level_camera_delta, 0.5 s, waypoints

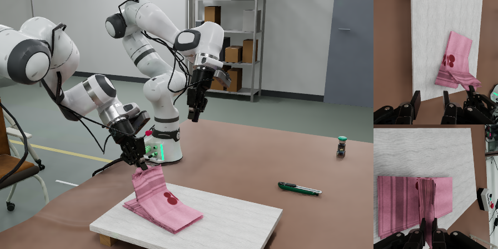R -144 554 1252, 51 71 -49, 52 -70 -48, 12. L 22 431 1413, -22 87 -45, -38 -50 -78, 37. Camera 757, 0 31 95, 100 0 0

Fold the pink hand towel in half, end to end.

R478580530477500475488 L500500500500500500501
